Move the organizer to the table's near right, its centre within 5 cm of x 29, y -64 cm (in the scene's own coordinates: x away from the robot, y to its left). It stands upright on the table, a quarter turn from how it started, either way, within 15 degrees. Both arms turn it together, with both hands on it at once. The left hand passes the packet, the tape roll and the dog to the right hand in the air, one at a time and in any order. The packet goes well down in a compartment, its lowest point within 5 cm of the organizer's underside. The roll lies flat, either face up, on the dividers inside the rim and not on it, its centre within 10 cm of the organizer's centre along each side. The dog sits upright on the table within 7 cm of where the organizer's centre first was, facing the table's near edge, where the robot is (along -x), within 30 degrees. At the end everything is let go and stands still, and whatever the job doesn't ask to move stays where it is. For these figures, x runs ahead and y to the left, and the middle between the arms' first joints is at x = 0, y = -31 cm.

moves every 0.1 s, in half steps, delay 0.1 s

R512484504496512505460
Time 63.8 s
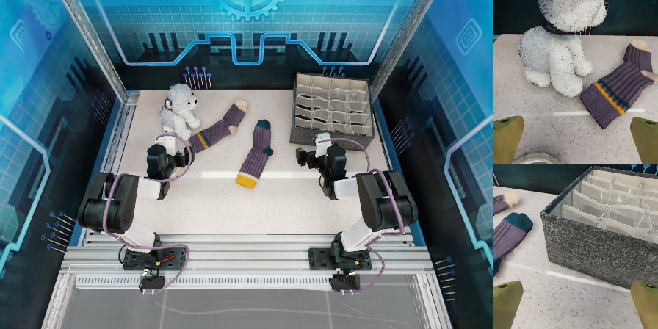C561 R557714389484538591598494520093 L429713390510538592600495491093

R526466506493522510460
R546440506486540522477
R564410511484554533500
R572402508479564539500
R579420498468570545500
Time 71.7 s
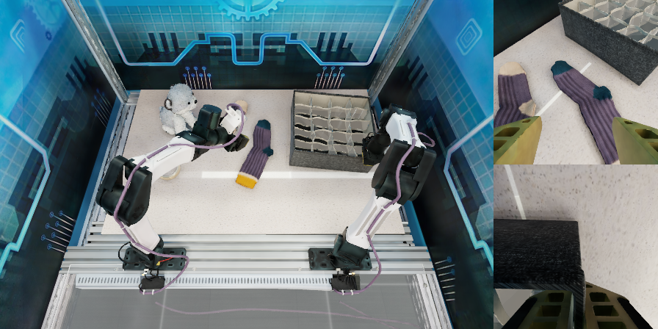C561 R605717367498600499491498400004 L495696392563559550559504420061

R487488382509480499497 L629524475484560516500
R487488382509480499497 L622526472484558516500
R481488376506478501497 L611524470486554515500
R474490366501478504497 L600524468485552513500
R473490369501478504497 L586524466485546513500
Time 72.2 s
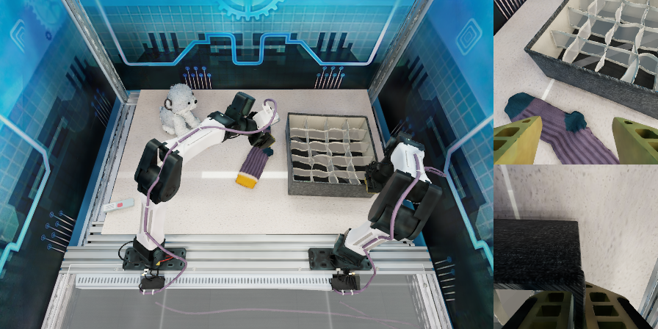C561 R601717340499600498498498400004 L520698393571566525531504405061

R472492370501476504497 L574526467482542513500
R470496374503476505497 L561528464482538513500
R469500377503476505497 L552528463484534512500
R479524429503484505497 L538530461484530512500
R486544480503492505497 L531528461484526512500
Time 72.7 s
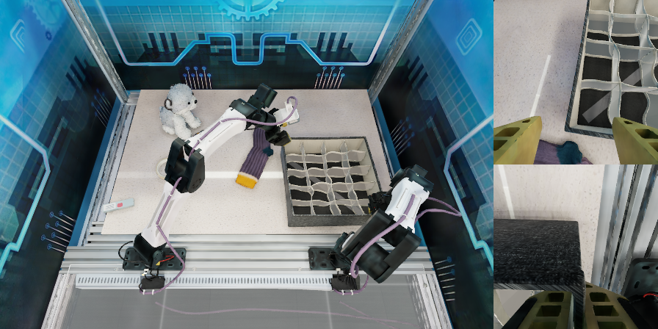C561 R599717315500600499503499400004 L534699393571570510512502401061

R493548510503496505497 L519526462484520509500
R496540512 L511526463486516508500
R495530503 L501526463484512509500
R492526503 L504518470489510505500
R492526503 L503518473491510504500
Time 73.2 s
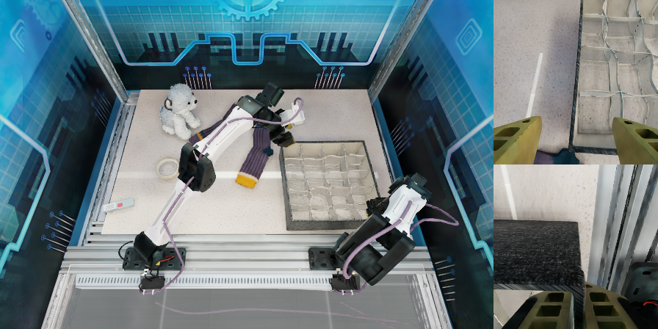C561 R598720316498600501503501400004 L537700392569572505507500400061

R492526503 L502520472490508503500
R496520498497498500497 L502512482494506502500
R500514493496498498497 L500504493498502501500
R500514493 L502488496
R498514494 L502488496
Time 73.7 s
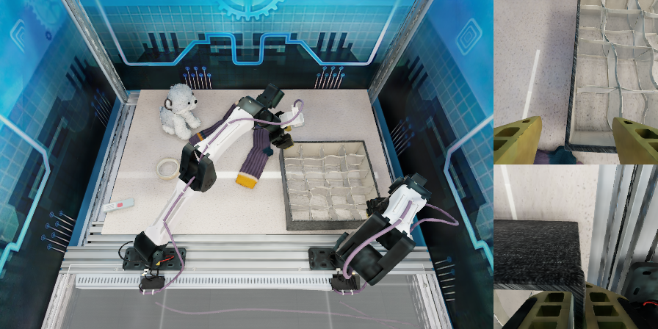C561 R598720316498600501503501400004 L536703391568574503507498400061

R499516496 L504488495
R502514496 L504488495
R502514496 L502488496
R502514496 L502488496
R502516496 L504488495
R502514496 L504488495
R502514496 L502488496
R502514496 L502488496
R502516496 L502488496
R502514496 L502488496
R502514496 L504488495
R502514496 L506490501503506490500
R502514496 L510490507506508484500
R502514496 L518528512502512479500
R502514496 L529544516501514474500
R502514496 L549522517506514471500
R502514496 L568506513509512471500
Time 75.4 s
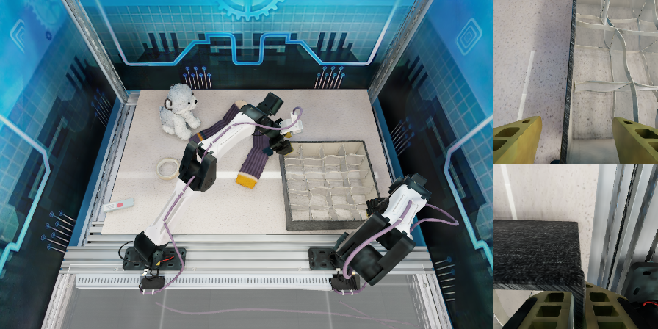C561 R598720316498600501503501400004 L538713391570571499503495400061

R502514496 L555526505502506486500
R502516496 L534546500498500501500
R502514496 L519540489493500505500
R502514496 L512528489493498505500
R502514496 L507512493494500502500
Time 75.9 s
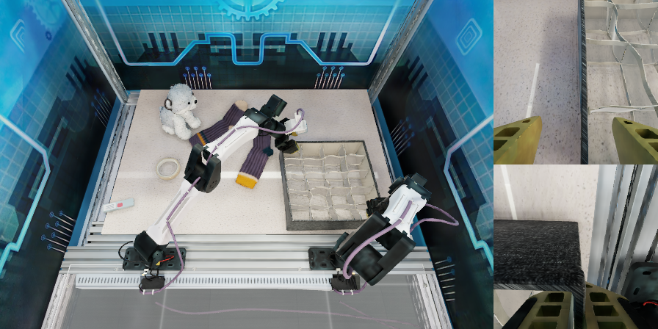C561 R598720316498600501503501400004 L544715394575566501501500400061

R502514496 L503502498496502498500
R502514496 L503502498
R502514496 L501512494494502499500
R502514496 L501512494494502499500
R502514496 L501512492493502500500
R502516496 L501514492493502500500
R502514496 L500512493493502500500
R502516496 L500512493493502500500
R502514496 L501512492493502500500
R502514496 L501512492493502500500
R502516496 L500512493493502500500
R502514496 L500512493493502500500
R502514496 L500512493493502500500
R502514496 L501512492493502500500
R507514495497498495497 L504502492495502496460
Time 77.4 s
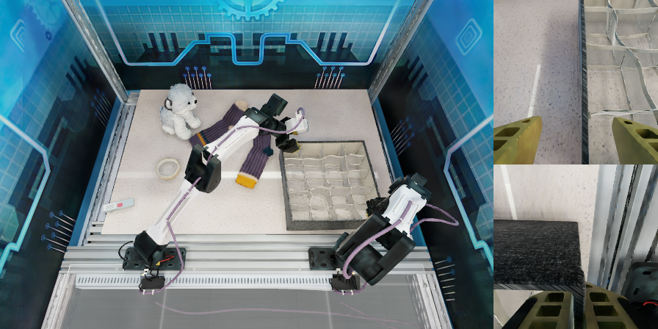C561 R598720316498600501503501400004 L545714394576565501501501400061

R508516494495500493497 L507490490497504492460
R500504500500500500497 L503494498502498496460
R490492503502500506497 L500490507507494500478
R492494503 L498486514511492502493
R492494503 L497486517511492502500
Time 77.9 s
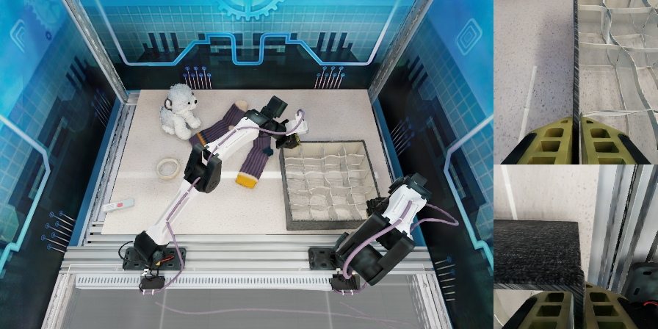C561 R598720316498600501503501400004 L545715393577564499500498400005

R499488508499494506497 L496478512511490502500
R502484513500490507497 L494470509511488502500
R518472532500480507497 L483458504511478502496
R527462545500472507497 L474446501511470502496
R545460571506464501497 L464442498513462501496
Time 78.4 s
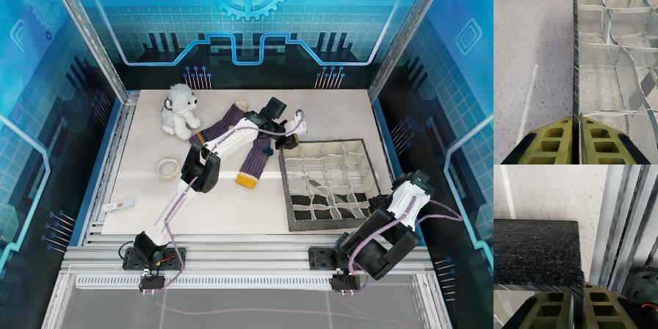C561 R602718319497600499511499401004 L543715391576565503507497400005

R559464590512460496497 L466440500514458500496
R565474601515458494497 L469448495516454498496
R567480605515454494497 L470456492517450496496
R564484611515452494497 L468462483515448497496
R563484617515450494497 L469462478515446497496
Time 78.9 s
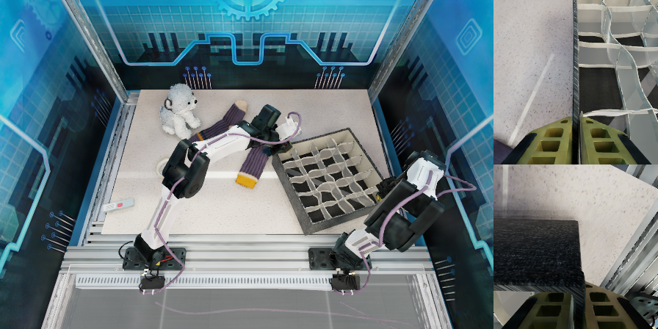C561 R612716333495600497539499408004 L535712387570567524535497406005

R558484606508448494497 L473462472515444497496
R553484592499446496497 L473464462515442497496
R545484591499446496497 L475466454513440498496
R538486591498444497497 L476466446513440498496
R529486590499444498497 L475474437511440505496
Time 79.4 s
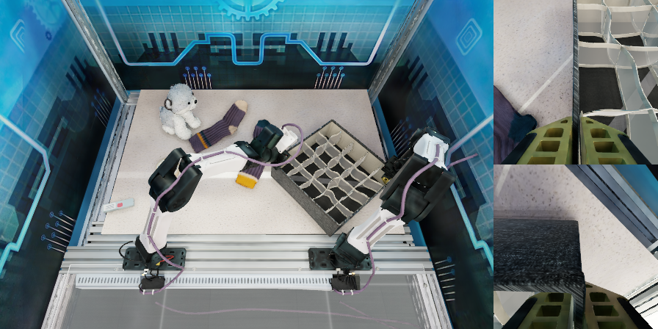C561 R620716351497600497566500425004 L531711378559567546562498422005

R524488589499444498497 L470484426508440511496
R513490581499446498497 L480488423508442511496
R506490577497446500497 L487492423508442511496
R495490572497446500497 L489492422508444511496
R491490570497448500497 L492488423508444511496
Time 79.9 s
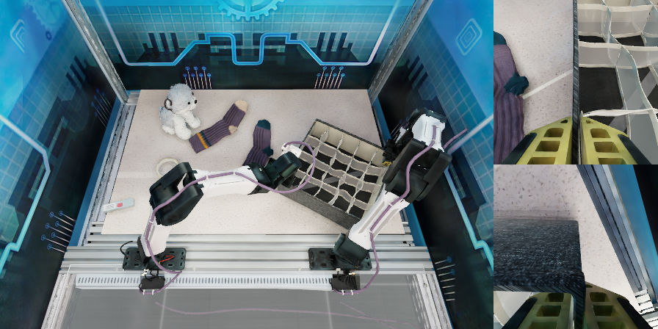C561 R624716371498600497589501455004 L532710362536566566588500452005

R488498560497450500497 L500496424508448511496
R488504555497452500497 L502504427508450511496
R487516561500456497497 L501516433508454511496
R488524570505458494497 L499524437508456511496
R483542552504466495497 L494532450508464511496
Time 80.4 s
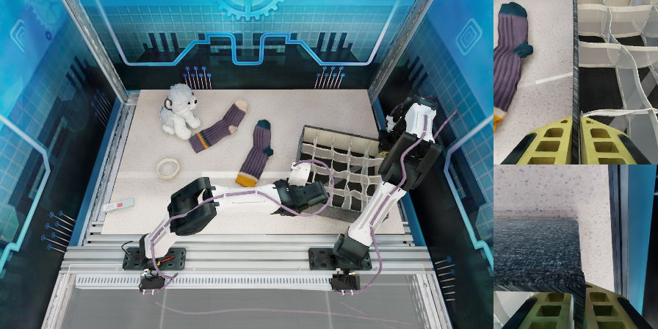C561 R623718382498600497598501482004 L537712348516566574598501478005

R480554534500472497497 L488538462508470511496
R486546522500482497497 L483536480510482510496
R488550514499488498497 L481538491507488507496
R489548508497492500497 L480536497506492508496
R489548508497492500497 L480536497506492508496
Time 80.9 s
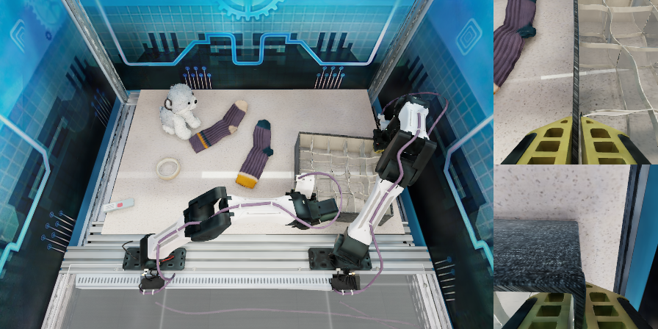C561 R622720385499600498600500491004 L539715343510565576599500487005

R489548508496492501497 L478536496505492511496
R489548508496492501497 L478536496505492511496
R486538508497494502497 L478528496503494510496
R486526508501496504497 L478520496501494509496
R486528508501496504497 L479520498501494509496
R486528508500496503497 L479520498501494509496
R486528508500496503497 L479520498501494509496
R486528508500496503497 L479520498501494509496
R486528508500496503497 L479520498501494509496
R486528508500496503497 L479520498501494509496
R486528508500496503497 L479520498501494509496
R486528508500496503497 L479520498501494509496
R486528508500496503497 L480520497501494509496
R487528506 L482520498501494509496
R490528507 L483520500501496509496
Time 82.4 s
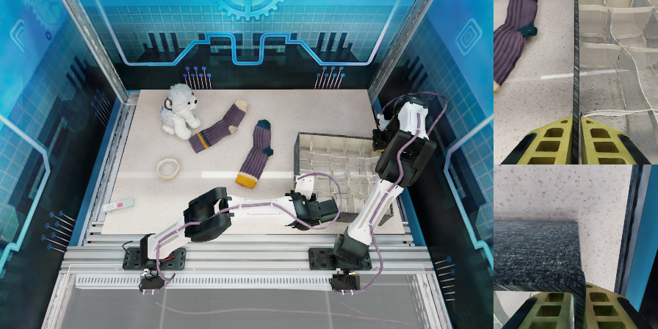C561 R621720385499600498600500491004 L539715343509564576599500488005

R492528506 L484518502500496510496
R492528506 L484518502500498510496
R492528506 L484518502500498510496
R492528506 L484518502500498510496
R492528506 L482520503500498510496
R492528506 L482520503500498510496
R492528506 L484518502500498510496
R492528506 L484518502500498510496
R492528506 L484518502500498510496
R490532507499498506540 L484524502498498511540
R489536508500498507540 L483528500498500514540
R498502501500500500540 L500502500500502503540
R500500500500500500523 L500500500500500500522
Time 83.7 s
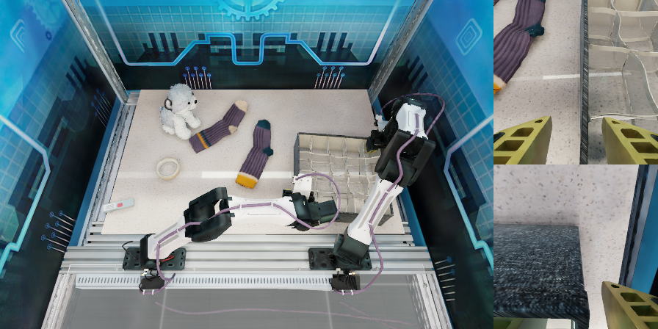C561 R621723386499600498600501492050 L537715343506564577600499493050

R500500500500500500515 L500500500500500500515
L503500500500502500505
L504500499
L507498500500506503500
L507498500500506503500
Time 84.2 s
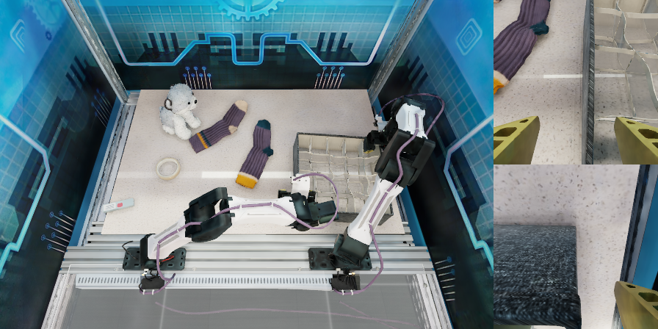C561 R621723386500600499600500492065 L536716343504564577600498496065

R498470497503500498500 L507462490501506502500
R497440495508500497500 L507428483500508500500
R497398495514500492500 L494374477503504500500
R497358495520500491500 L487324475505498494500
R466346497534488493500 L431348500496478488500
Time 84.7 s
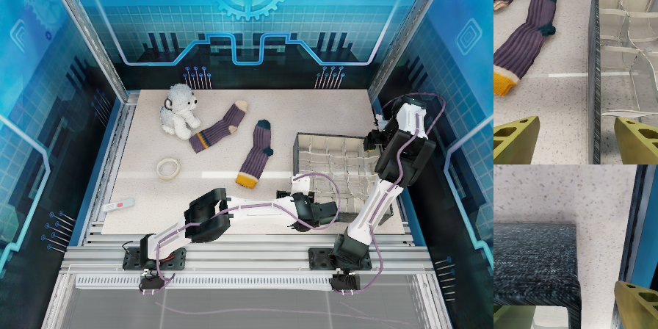C561 R621718386501600501600499492065 L535708340501565576600502498065

R435354502543476499500 L371396525489458488500
R395390486543462509500 L326432545485444489500
R375422486542452514500 L319442560486436483500
R369444485544448518500 L326440559490436475500
R370444489547448518500 L335440548492438471500
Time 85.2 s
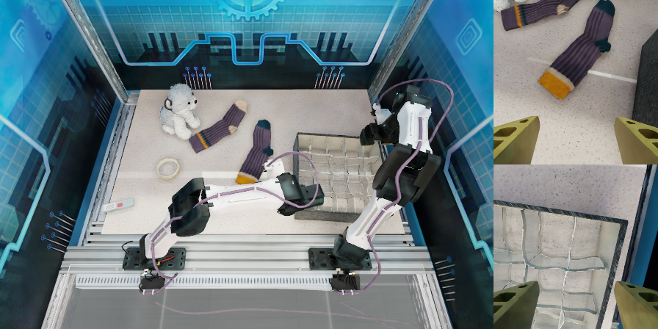C561 R603700380494598520599504511065 L505701348475569567594502533065

R371438494552448517500 L340444537494438470500
R370432497552446517500 L342448533494438470500
R368432493553446519500 L340460523492440471500
R365434490551446520500 L338468514491440474500
R365438486551446520500 L348476510495444469500
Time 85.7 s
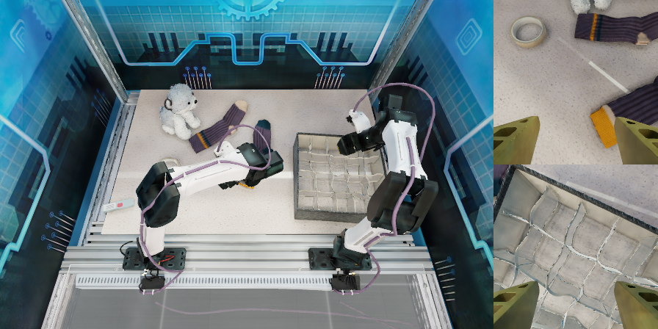C561 R578693373474590536590508543065 L470698356454576547569497572065

R364436484551446520500 L359484509500444466500
R362438482552446522500 L360494496503446466500
R364436481551446523500 L364498491504448468500
R363438480550448526500 L366506480502454469500
R365438478549450527500 L368510476504458470500
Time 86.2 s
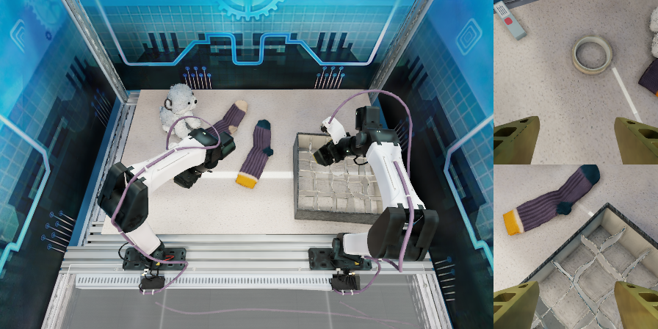C561 R551687366451577542570505571065 L435701353446582519531498595065

R364438474549450527500 L370514469505462472500
R364436474550450529500 L372518471507464475500
R367434475550452529500 L374520474508468477500
R367434475550452529500 L372522478509470479500
R369444478545454529500 L388548487506478481500
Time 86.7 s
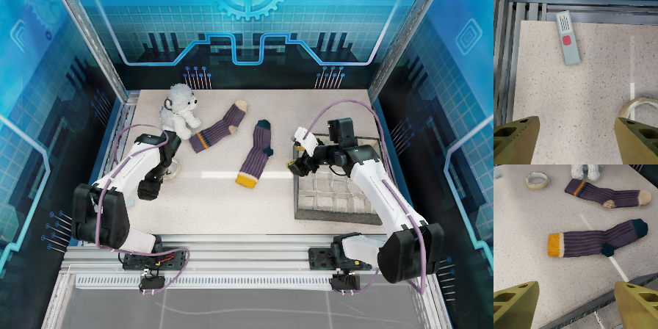C561 R525684358430562536542495591065 L403709341451587492489503599065

R370454482542456529500 L404574497506486484500
R397454490536464526500 L447576515509502489500
R420454498529474524500 L477566536514512492500
R455456505523486518500 L494532551521518495500
R473460507519490516500 L495508552522516497500
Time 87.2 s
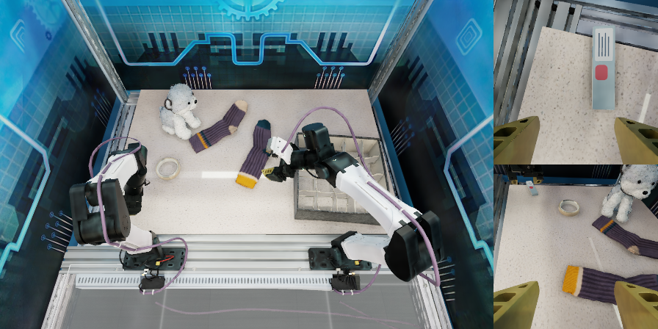C561 R507682353418550528522484596065 L391724334458588480475510596065

R485468506512494514500 L498494548520516498500
R488472504510496510500 L499492540518514497500
R495470506511498509500 L495482535514514500500
R501464509512500506500 L494474533514514502500
R501464509512500506500 L494474533514514502500
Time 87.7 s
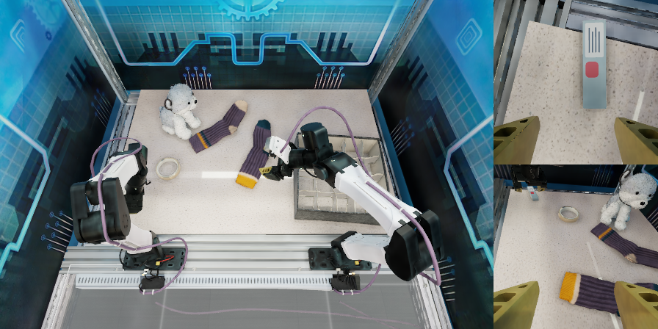C561 R506681354417548528522482596065 L391724336457589483476506597065

R499464508512500506500 L493474532514514502500
R497466507512500506500 L493474532514514502500
R497464507512500506500 L493474532514514502500
R499464508512500506500 L493474532514514502500
R499464508512500506500 L493474532514514502500
R499466508512500506500 L493474532514512502500
R499466508512500506500 L494478529514510502500
R499466508512500506500 L495486523510506503500
R499464508512500506500 L496492515506504501500
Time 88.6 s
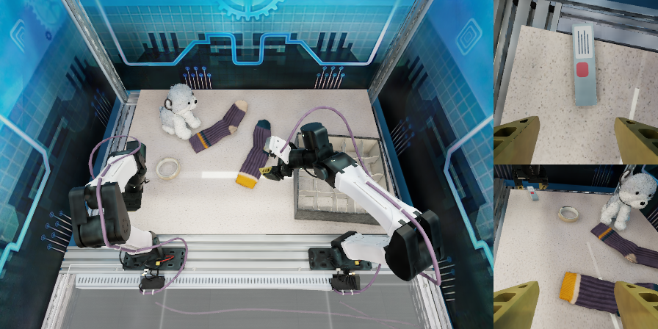C561 R506681354417548528522482596065 L390722338456589489480503598065

R499464508512500506500 L496494515506504501500
R497466507512500506500 L496494515506504501500
R497466507512500506500 L498494514506502501500
R497466507512500506500 L498494514506502501500
R499466508512500506500 L498494514506502501500
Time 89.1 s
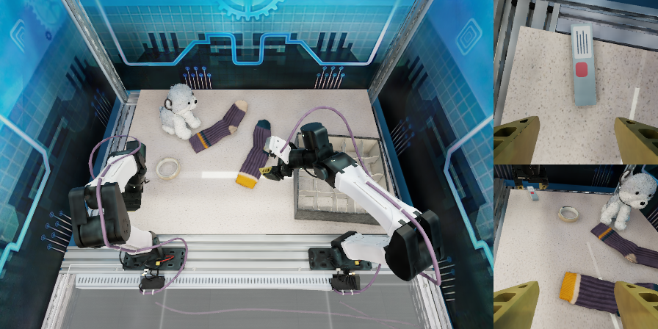C561 R506681354417548528522482596065 L390722338456589489481503598065

R499466508512500506500 L496494515506502501500
R497466507512500506500 L496494515506502501500
R496466505512500506500 L498494514506502501500
R497466507512500506500 L498494514506502501500
R497466507512500506500 L498494514506502501500
R497466507512500506500 L498494514506502501500
R497466507510500507500 L488508514506500501500
R497466507510500507500 L479524512506498501500
R497468507512500506500 L466542512504494502500
R496466505512500506500 L458560503501490502500
R497466507512500506500 L458576493498492501500
R497468507512500506500 L462578488
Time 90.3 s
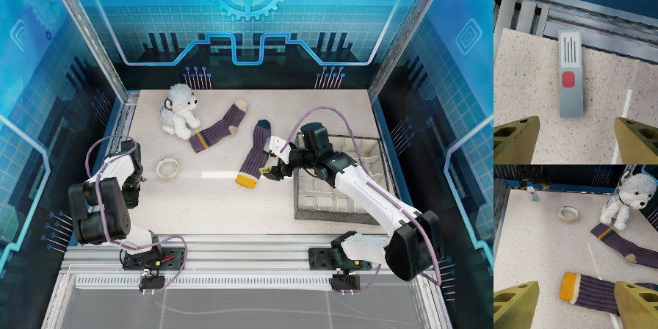C561 R506681354417548528522482596065 L385727341456589490476499597065

R497468507512500506500 L471564494
R497468507512500506500 L479550498
R497468507512500506500 L487534499
R497468507510500507500 L494526495
R497468507510500507500 L499516491
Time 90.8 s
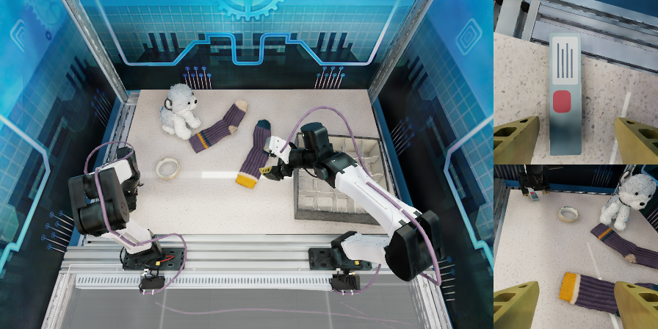C561 R506681354417548528522482596065 L381733341455589493476496597065

R497468507512500506500 L502508489497500500500
R496468505512500506500 L502510486
R496468505512500506500 L502510486
R497468507510500507500 L502510486
R500470507509500506500 L502510486
R499470506509500506500 L502510486
R496470505509500506500 L502510489
R496470505509500506500 L501506492
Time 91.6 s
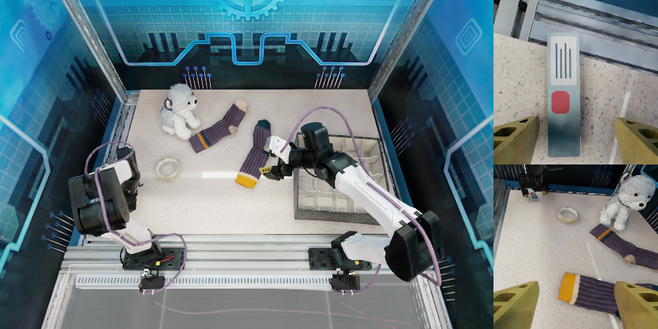C561 R506681354417547528522481596065 L381734341455589493477496597065

R496470505509500506500 L499504496
R497470507509500506500 L498504497
R497470507509500506500 L498504497
R499470506509500506500
R497470507509500506500
R497470507509500506500
R496470505509500506500
R496470505509500506500
R496470505509500506500
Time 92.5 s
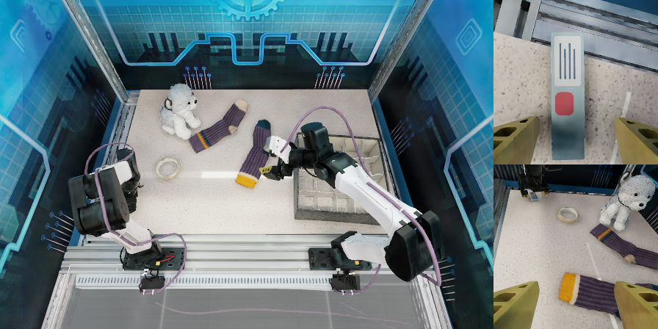C561 R506681354417547528522481596065 L381734340455589492477497597065

R499470506509500506500 L503504493494498499460
R499470506509500506500 L504508485490496497460
R497472507509500506500 L500504490492496499460
R496472505509500506500 L497500495494494499474
R496472505509500506500 L497500495494496499479
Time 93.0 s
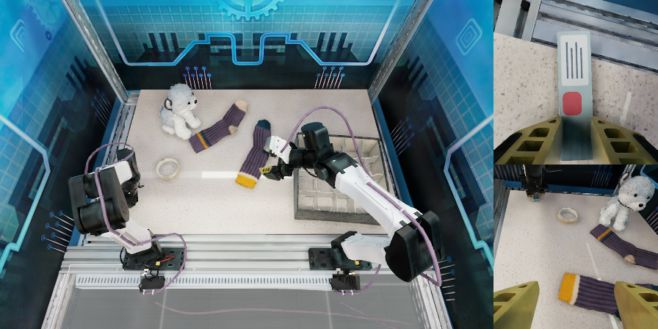C561 R506680354417547529522481596065 L381734340455589492476497597022

R496472505509500506500 L497500495494496499479
R499474506509500506500 L497468500499496498479
R499474506509500506500 L497434502503496500490
R498476504508500504500 L522396514503520493490
R498476504508500504500 L549366524504544485490
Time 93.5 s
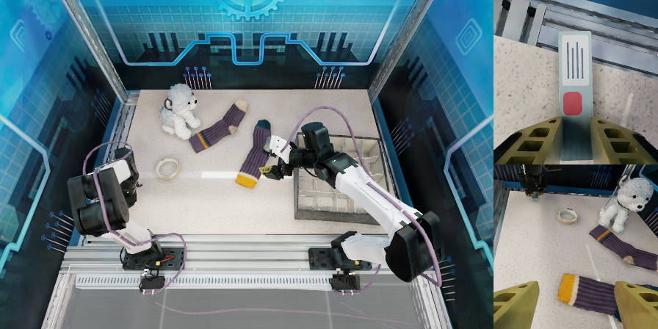C561 R506680354416547529522480596065 L380729341455589492476497597022

R498476504508500504500 L575386526499572478490
R499476506508500504500 L597422522493592473490
R498476504508500504500 L605454516486602470490
R498476504508500504500 L605460521488606469490
R498476504508500504500 L605452531494610470490
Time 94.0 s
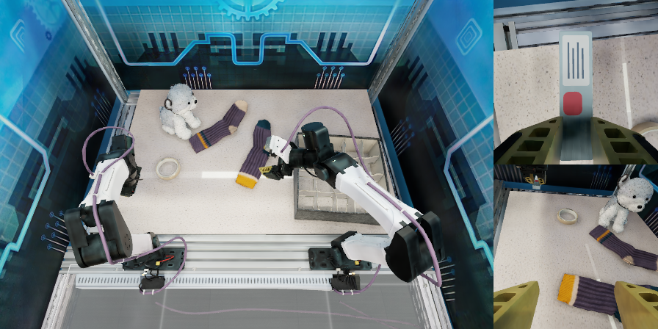C561 R506680354416547529522480596065 L393714346466593511525497597022

R499476506508500504500 L605444538498612470490
R499476506508500504500 L608448538497612468490
R498478504508500504500 L610456537495612465490
R496480505506500505500 L612458533497612465490
R498480504505500504500 L614460529500612466490
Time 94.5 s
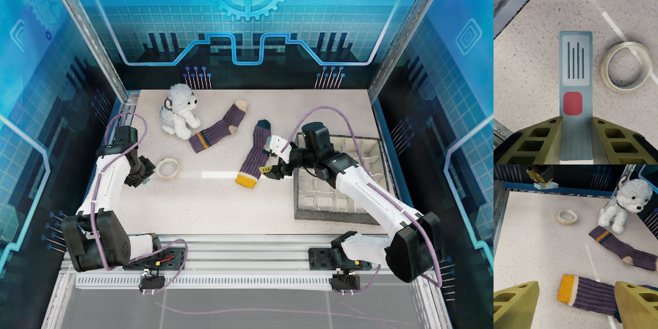C561 R506679354416546529522480595065 L408706353492597522578492562022

R498482504505500504500 L616458525507614468490
R498482504505500504500 L616454525514614468490
R498482504505500504500 L616452535528614470490
R498482504505500504500 L616448545538612471490
R498482504505500504500 L617448540545612470490
